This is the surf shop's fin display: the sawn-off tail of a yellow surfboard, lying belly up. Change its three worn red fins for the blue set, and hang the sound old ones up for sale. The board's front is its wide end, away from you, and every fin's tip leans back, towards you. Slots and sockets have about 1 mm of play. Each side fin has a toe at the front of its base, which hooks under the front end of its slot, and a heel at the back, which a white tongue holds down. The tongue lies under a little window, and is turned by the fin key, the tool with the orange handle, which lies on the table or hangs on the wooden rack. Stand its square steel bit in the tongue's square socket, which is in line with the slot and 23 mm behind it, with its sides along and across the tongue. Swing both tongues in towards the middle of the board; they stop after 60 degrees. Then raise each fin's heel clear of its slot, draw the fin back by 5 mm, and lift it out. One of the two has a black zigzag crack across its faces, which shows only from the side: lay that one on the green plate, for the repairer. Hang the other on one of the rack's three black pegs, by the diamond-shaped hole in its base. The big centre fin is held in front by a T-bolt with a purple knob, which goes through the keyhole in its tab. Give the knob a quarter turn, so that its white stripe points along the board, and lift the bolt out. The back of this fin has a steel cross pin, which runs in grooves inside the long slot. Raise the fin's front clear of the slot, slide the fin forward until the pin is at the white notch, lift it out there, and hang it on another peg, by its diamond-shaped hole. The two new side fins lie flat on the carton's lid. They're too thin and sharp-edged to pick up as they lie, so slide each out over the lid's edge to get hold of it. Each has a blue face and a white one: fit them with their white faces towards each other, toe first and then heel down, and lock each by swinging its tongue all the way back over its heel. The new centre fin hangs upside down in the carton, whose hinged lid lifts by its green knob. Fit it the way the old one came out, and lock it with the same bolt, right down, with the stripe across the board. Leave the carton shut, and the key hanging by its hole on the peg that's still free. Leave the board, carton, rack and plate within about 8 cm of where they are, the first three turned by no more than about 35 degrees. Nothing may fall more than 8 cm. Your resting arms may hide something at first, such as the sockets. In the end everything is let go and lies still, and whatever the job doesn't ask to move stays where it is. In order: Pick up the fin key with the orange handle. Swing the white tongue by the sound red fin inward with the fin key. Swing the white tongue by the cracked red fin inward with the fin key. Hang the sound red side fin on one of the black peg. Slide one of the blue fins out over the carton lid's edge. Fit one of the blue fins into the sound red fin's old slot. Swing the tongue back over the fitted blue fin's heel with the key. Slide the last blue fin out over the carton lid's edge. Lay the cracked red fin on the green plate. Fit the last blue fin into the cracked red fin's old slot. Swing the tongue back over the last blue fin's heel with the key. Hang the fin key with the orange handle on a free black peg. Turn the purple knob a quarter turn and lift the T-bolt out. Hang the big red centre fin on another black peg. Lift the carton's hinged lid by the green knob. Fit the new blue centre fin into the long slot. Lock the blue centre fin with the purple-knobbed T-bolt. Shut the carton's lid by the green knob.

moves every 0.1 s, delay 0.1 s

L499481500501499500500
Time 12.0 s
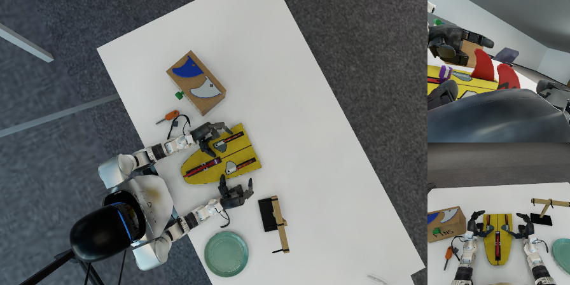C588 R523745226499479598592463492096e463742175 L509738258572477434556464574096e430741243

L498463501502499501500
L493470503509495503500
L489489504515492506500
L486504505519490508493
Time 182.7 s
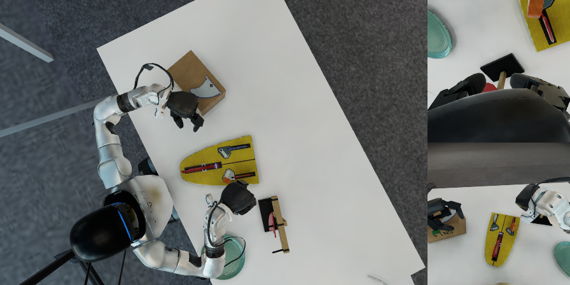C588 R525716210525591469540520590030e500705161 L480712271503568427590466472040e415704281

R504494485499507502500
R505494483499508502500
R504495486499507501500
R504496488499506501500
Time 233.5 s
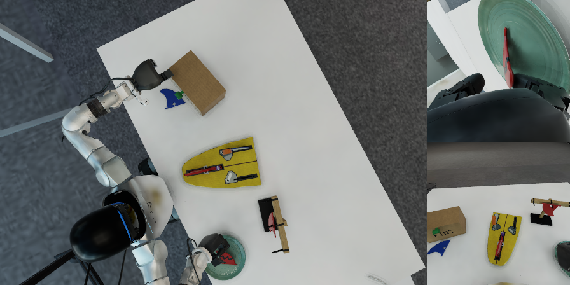C588 R509747153551551431505579561034e473681133 L456725317541588524587454520012e394698270

R489490507500501503505 L498500495510485483511
R491485505500500503505 L498501495509485483510
R493479502500500503505 L497503495509486484512
R493480502501500503500 L497505495509487486510
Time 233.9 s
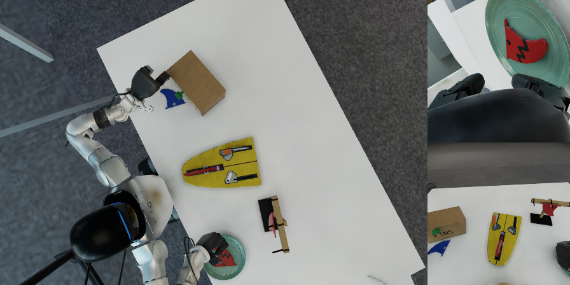C588 R508742155551550430506579561034e471678134 L456725315553574540570434529018e392708267

R493486501501500503500 L497504496507491490508
R493496502501500504500 L498505495508490489510
R494502501501501504500 L498506494508489487509
R495504500501501503500 L498509494509487486509
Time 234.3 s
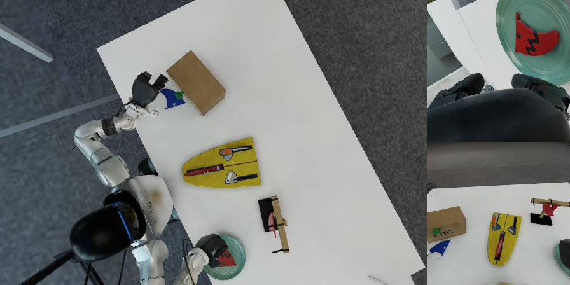C588 R507736155552550430506579561034e468672135 L455728314558562553554422532024e394717263

R496504499 L497508494508489488508
R496504499 L497507495507491491507
R496504498500501503500e498505496 L497506496507492492506
R496504498e497505496 L498505496507492492505
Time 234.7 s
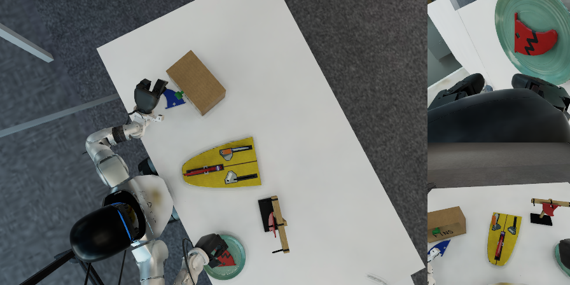C588 R508736156552551431506578562034e468672135 L455731312559548565536413533027e399727258

R493506497499501504500 L498506496506492492505
R491508495499501505500 L499505496505494493505
R494506498500501504500 L499502497504497496505
R495505498500500503500 L499500498503499499500
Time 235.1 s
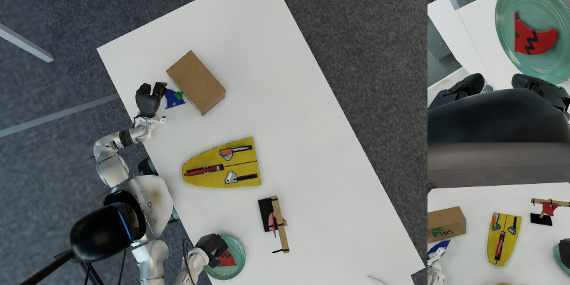C588 R507736156551551431506578562034e467673134 L454734311557539572524408531028e403732255

R496505499500500503500 L500498498
R496505499 L500498498
R496505498 L500498498
R496505498 L501498498
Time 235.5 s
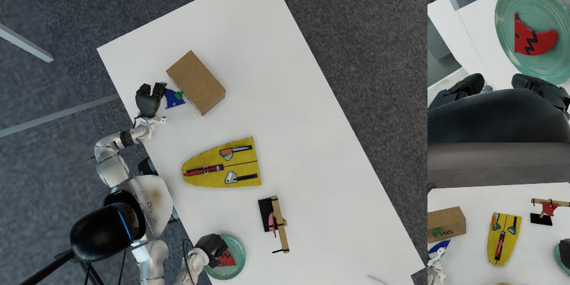C588 R507736156551551431505578562034e467673134 L454734311556538573523408530028e403732255

R496505499 L501498498
R496504499 L500498498
R495505499 L500498498
R496504498 L500498498
R496504498 L500498498
R496504498 L500498498
R496504498 L500498498
R496504498
R496504498
R497504498
R497504498
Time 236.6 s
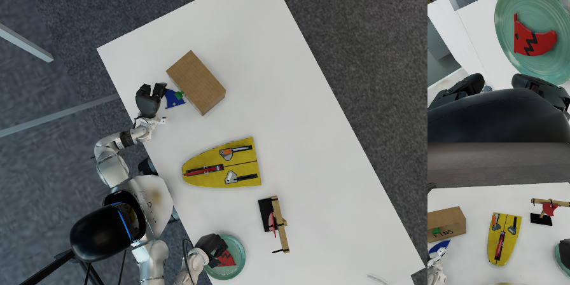C588 R507736156551551431505578562034e467673134 L454733311556538573524407529028e402732255

R497504498
R496504499 L493504496502504506500
R497503499 L487507492503509512500
R497503499 L486508490504513516500
R497503499 L489507491504514516500
R497503499 L491507492504514515496
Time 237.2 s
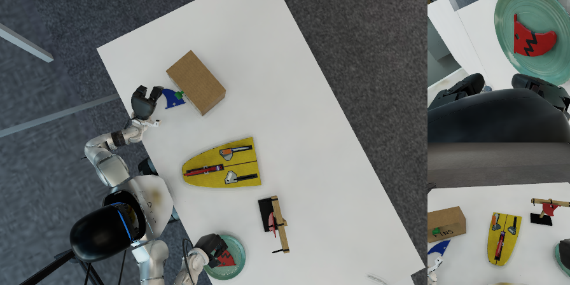C588 R507736156551551431505578562034e467673134 L450736308557545569541412523028e396727254

R497503499 L491507494504513516500
R497503499 L491508495504513516500
R497503499 L492508496504513516500
R497503499 L493509497504512516500
